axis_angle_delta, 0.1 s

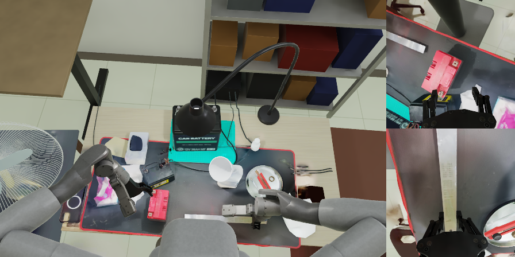R 240 -209 25, 0 0 -100, 100 3 0, 26. L 268 227 133, -22 -38 -90, -46 85 -24, 70. Camera 29 24 1251, 44 3 -90, 7 -100 1

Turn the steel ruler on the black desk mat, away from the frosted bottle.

right position: 0.1 -0.4 -0.3; rotation: 0.08 0.45 0.89 0.6; gripper: 0.0
left position: 0.0 0.0 0.0; rotation: -0.61 -0.24 0.75 0.1; gripper: 7.1
